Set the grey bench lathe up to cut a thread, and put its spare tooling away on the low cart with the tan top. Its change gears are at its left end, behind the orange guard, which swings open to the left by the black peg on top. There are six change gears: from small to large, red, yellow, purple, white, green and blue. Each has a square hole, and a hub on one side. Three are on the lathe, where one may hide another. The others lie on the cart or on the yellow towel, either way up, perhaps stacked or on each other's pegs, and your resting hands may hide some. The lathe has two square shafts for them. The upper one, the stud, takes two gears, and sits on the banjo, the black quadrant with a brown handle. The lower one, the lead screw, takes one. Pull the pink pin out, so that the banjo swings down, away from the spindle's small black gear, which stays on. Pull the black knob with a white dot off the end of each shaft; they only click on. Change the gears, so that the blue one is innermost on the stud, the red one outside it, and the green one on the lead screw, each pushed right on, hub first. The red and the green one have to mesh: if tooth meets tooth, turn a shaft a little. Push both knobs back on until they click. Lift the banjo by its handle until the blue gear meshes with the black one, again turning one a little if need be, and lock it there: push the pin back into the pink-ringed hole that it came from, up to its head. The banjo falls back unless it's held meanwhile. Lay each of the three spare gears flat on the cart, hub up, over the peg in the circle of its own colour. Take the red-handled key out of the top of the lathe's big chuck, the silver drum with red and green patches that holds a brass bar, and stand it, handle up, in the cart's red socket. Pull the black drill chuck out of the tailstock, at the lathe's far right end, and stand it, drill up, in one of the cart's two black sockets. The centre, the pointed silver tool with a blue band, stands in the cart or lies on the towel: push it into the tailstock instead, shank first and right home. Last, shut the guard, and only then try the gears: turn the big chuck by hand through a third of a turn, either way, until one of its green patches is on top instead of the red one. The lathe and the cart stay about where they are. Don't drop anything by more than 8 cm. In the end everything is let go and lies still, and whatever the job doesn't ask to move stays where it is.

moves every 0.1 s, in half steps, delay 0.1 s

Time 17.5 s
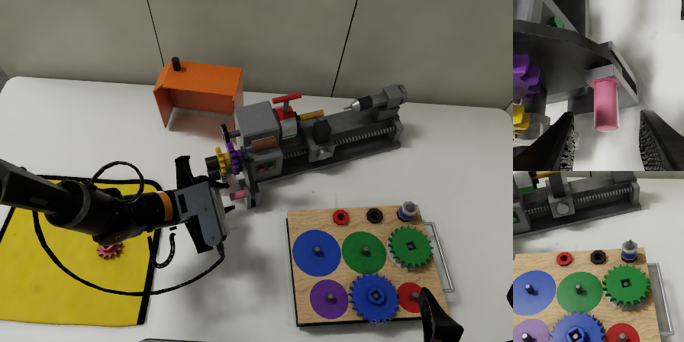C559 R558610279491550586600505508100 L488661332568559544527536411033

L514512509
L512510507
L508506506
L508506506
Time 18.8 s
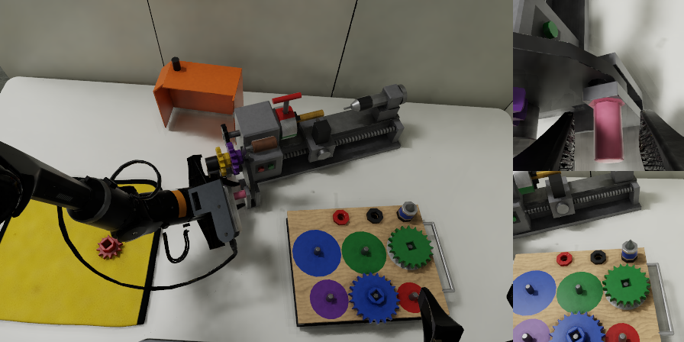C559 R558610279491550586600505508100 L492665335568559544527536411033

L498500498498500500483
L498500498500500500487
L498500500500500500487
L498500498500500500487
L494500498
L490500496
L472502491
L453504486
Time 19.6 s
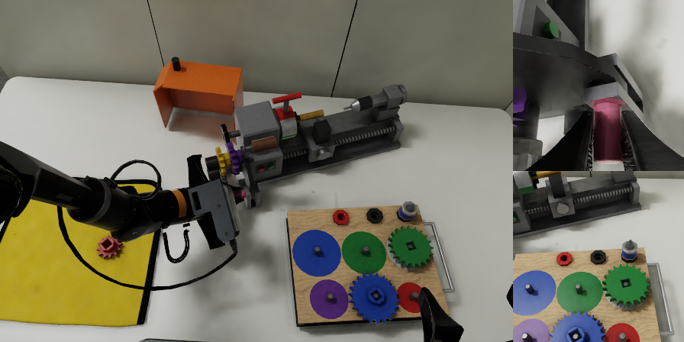C559 R558610279491550586600505508100 L492665335568558544528536411014

L446506467490498502490
L448508451478496503490
L454512420454484504490
L461516394436476503490
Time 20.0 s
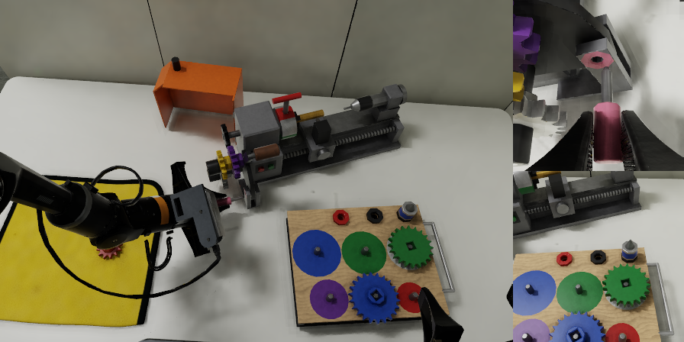C559 R558610279491550586600505508100 L485665330567561542530530409014

L467524401438472505490
L470530417448476507490
L477538447470486507490
L483542471484492505490
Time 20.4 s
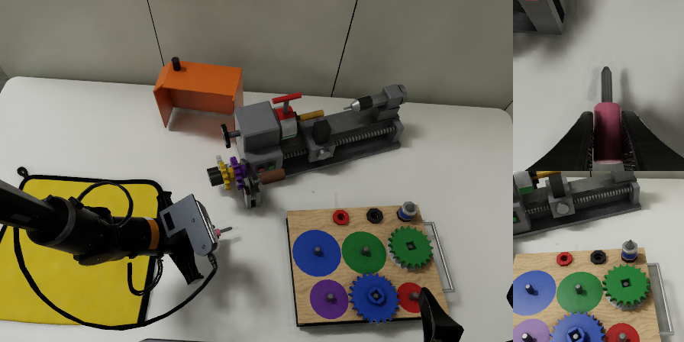C559 R558610279491550586600505508100 L481668317562572531541504409014

L489538485494496504490
L492530490
L496516492
L496508492
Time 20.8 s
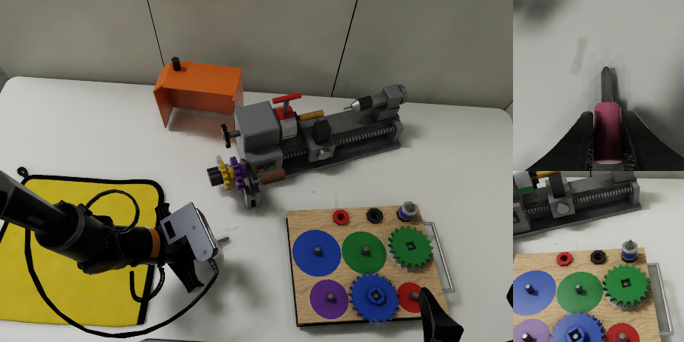C559 R558610279491550586600505508100 L480674314559575529545499411014

L496506492
L494506492
L494504492
L494504492
L494504492
L494504492
L494504492
L494504492
L496504494
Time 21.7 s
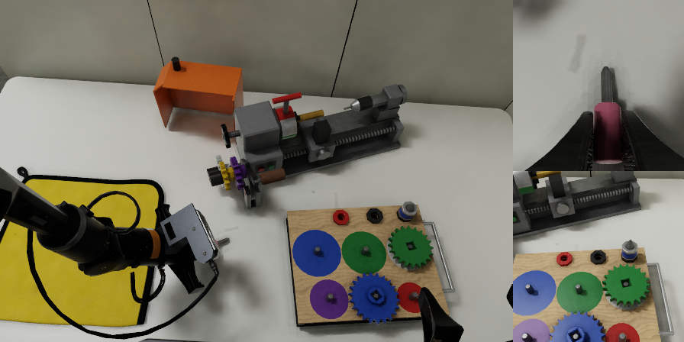C559 R558610279491550586600505508100 L479674314559575529545499411014

L498502496
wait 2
L500500500
hold
L500500500500500500519
L500500500500500500519
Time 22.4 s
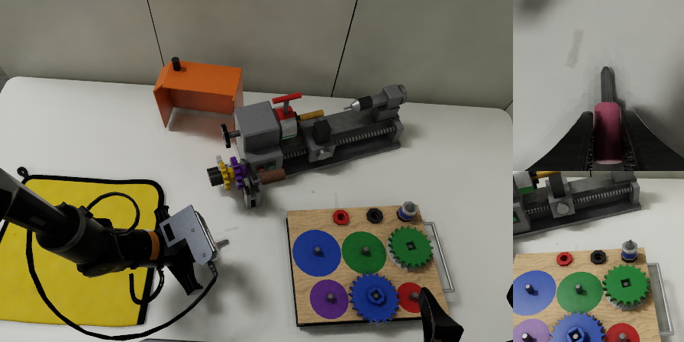C559 R558610279491550586600505508100 L479675313559576529545499411016

L500500500500500500514
hold
hold
hold
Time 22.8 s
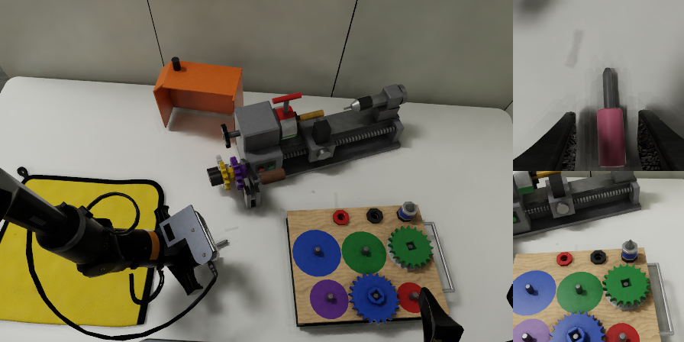C559 R558610279491550586600505508100 L479675313559576529545499411032

hold
L494492498
L488486495
L473466489
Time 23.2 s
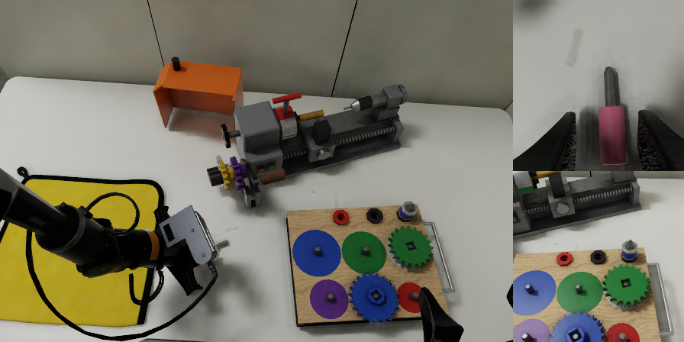C559 R558610279491550586600505508100 L479675313559576529545499411032

L461450484
L462438498510504502500
L467434512518508501500
L484426551538516502509
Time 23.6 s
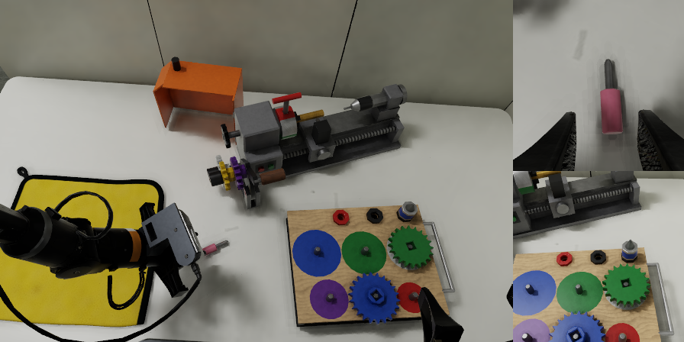C559 R558610279491550586600505508100 L474666312560574531544502410032

L498422580552522503509
L505418594562526505506
L507414596566524507500
L504428574552518505500
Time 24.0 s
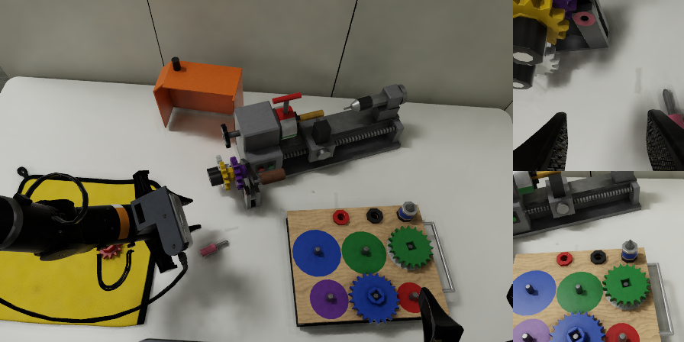C559 R558610279491550586600505508100 L473655323563565542533526409041

L503442556540512504500
L502464534522506501500
L501476520512502499500
L501482514506500498500
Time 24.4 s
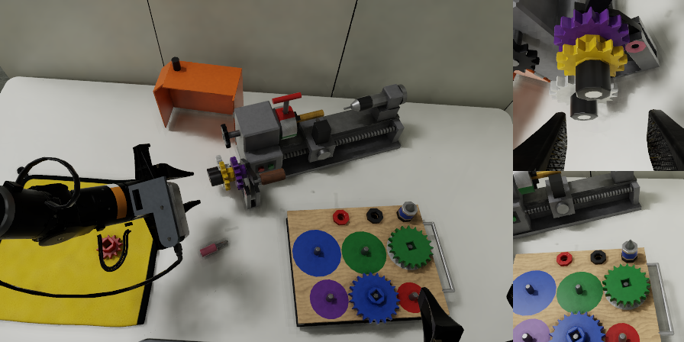C559 R558610279491550586600505508100 L474648330565558548524544414042

L501484512
L503484512
L502484510
L502484510
